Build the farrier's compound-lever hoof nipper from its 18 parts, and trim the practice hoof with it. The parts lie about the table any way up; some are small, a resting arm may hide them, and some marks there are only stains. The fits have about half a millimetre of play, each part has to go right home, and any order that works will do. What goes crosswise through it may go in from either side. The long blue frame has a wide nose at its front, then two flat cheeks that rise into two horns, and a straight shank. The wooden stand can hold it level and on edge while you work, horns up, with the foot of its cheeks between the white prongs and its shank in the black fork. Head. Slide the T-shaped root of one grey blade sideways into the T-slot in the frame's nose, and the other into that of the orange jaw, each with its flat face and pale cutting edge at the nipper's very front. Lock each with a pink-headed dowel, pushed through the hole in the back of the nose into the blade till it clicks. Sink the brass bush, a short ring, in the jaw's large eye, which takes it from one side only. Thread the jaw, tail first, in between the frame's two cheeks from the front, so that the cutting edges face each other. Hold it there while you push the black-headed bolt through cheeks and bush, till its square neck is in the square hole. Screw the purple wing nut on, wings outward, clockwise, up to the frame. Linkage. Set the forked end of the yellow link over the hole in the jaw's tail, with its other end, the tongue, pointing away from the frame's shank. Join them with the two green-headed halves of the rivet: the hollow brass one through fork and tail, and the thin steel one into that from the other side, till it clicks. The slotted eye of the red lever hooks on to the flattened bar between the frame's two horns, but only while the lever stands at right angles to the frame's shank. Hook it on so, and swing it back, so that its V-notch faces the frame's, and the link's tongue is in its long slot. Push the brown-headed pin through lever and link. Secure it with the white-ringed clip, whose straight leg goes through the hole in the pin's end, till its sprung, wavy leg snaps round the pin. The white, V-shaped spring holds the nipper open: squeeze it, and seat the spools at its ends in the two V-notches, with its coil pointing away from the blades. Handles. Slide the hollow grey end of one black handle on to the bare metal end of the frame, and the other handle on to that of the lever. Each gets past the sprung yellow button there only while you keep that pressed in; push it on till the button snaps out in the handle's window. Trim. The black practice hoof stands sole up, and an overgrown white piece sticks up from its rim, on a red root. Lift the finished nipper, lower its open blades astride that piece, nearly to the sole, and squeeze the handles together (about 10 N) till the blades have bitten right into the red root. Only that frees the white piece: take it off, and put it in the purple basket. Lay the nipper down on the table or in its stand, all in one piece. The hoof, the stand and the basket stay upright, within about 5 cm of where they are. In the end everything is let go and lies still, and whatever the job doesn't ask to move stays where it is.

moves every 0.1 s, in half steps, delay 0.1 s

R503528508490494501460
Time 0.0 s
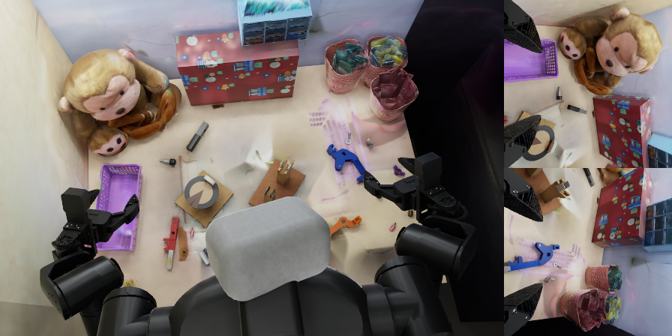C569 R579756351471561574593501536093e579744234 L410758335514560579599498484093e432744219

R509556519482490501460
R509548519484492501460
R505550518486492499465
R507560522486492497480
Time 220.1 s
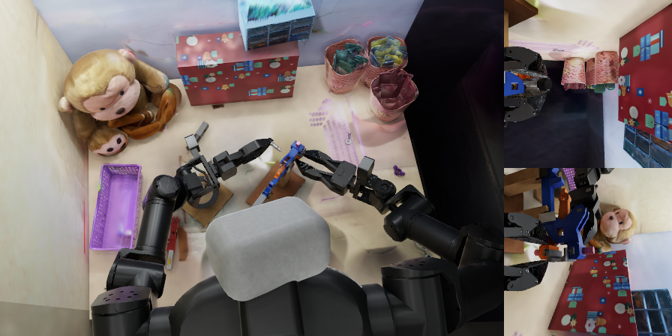C569 R529786368417518553555508583024e615722278 L509779377586500551503400495021e435741276

R506498506
R506498506
R504498506
R504498504
R504498504
R502498502
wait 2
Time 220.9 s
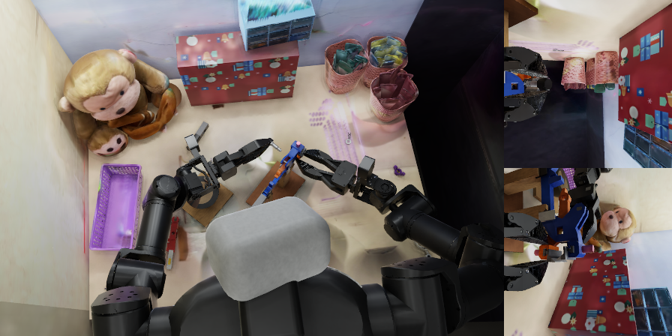C569 R529786368417518553555508583024e615722278 L509779377586500551503400495021e435741276

hold
R498502498498498498490
R494504496496494498490
R494502496496494498490
R496500496
R496500496
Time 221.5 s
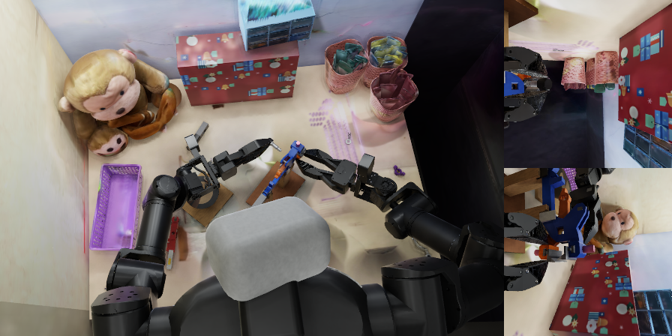C569 R529786368417520551554508584024e615721279 L509779377586500551503400495021e435741276

R496502496
R496502496
R496502496
R498502496
R498500498
R498500498
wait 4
R498502498
R496502498502500502490
R498502498
hold
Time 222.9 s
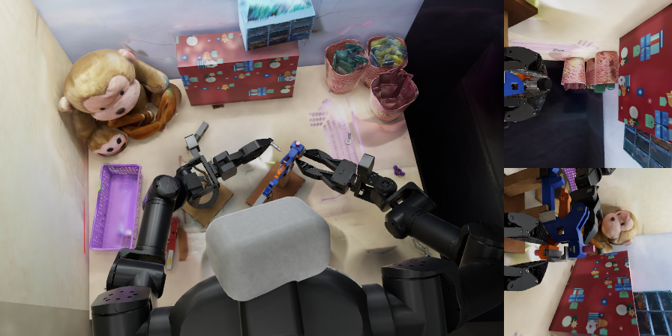C569 R529786368416519551553508584024e615721279 L509779377586500551503400495021e435741276

hold
hold
R498502500
R498504498
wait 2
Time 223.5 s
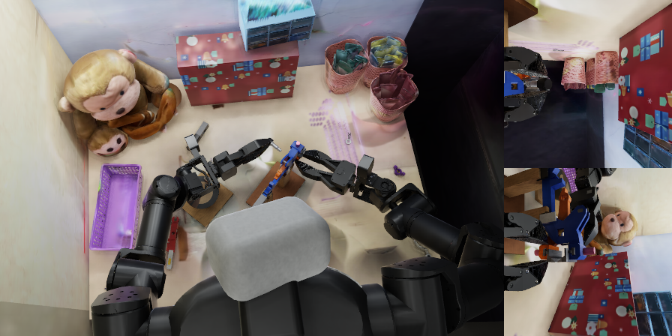C569 R528786367416519551553508585024e615722279 L509779377586500551503400495021e435742275

hold
hold
R502500502
R502500504
R502500504
R502500504
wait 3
L505498492498496500490
L509498487498494502490
L509498483
L509494487500496500490
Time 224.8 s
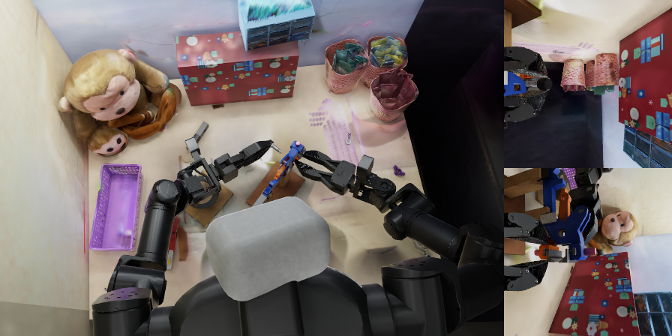C569 R528787367416519551553508585024e614722279 L510779376585502553504400496021e435743271

L507494490e485506479
L509496491498496498490e481504481
L509506485
L509502485500498502490
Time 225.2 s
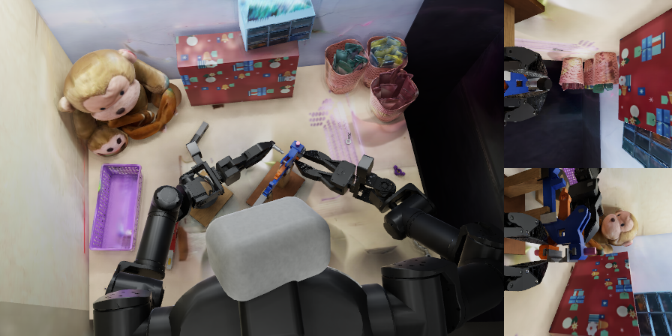C569 R528787367416519551553508585024e614722279 L511778374583501555504400497021e434745267

L505498492
L502498496
Le490498501
Le490496503
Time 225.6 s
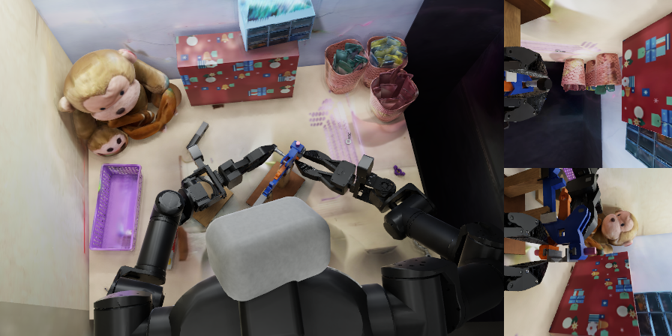C569 R528787368416519551553508584024e614722279 L512778372583502556504400497021e434745265

hold
hold
hold
hold
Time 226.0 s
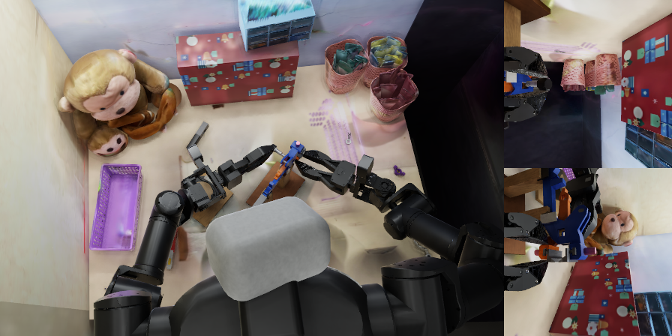C569 R528787368416519551553508584024e614722279 L512779372583502556505400497021e433745265

hold
hold
hold
hold
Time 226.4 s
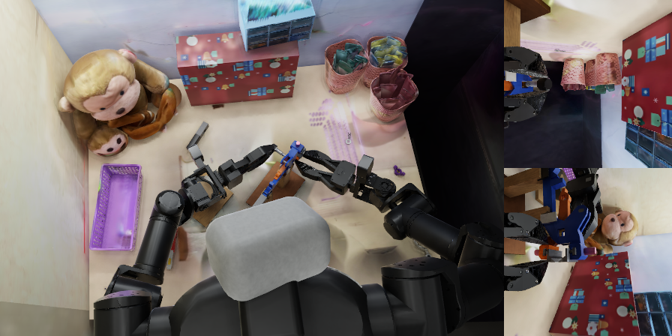C569 R528787368416519551553508584024e614722279 L512778372583502556505400497021e433745265

hold
L498500500496498498490
L498498498492496493490
L498500498494498496490
L502502496
hold
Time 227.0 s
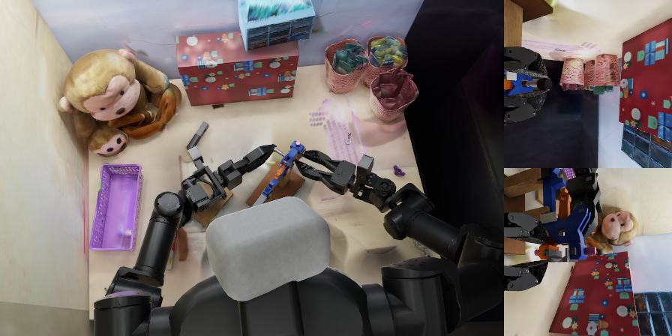C569 R528787368416519551553508584024e614722279 L512778372582502557503400500021e433746264

hold
L502500500
L504502498500500496490
L504502496
L506504496
L506502496e486496499
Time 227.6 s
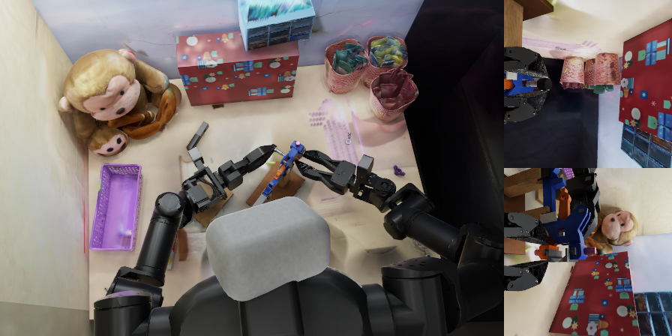C569 R528787368416519551553508584024e614722279 L512778372582500557501400500021e433746264

L508502495e482496501
L507504492
L506502494
hold
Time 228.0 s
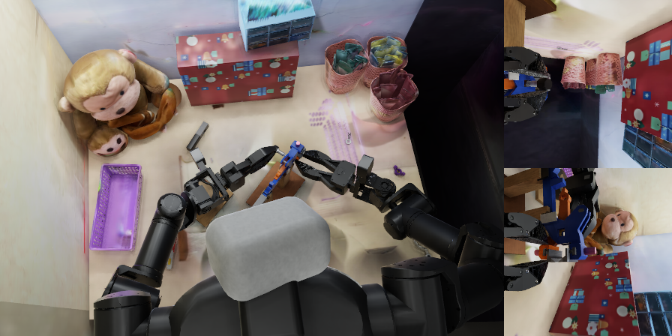C569 R528787368416519551553508584024e614722279 L513778371582500557500400500021e431745264

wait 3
L504500496
L508500495
L508500493
L508500493
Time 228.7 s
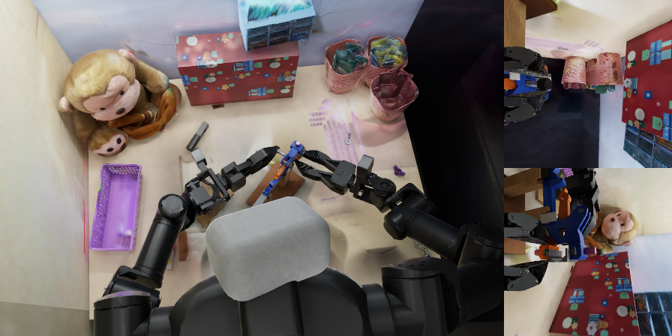C569 R528787368416519551553508584024e614722279 L514778371582500557501400500021e431745263

L510500493
L513500491e488498497
L515500491e486498499
L517500487
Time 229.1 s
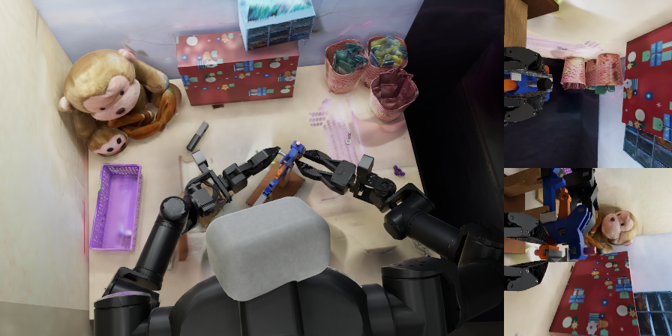C569 R529787368416519551553508584024e614722279 L515779370581501558501400500021e431745263

L515500489
L510498493
L513500489
L513500489
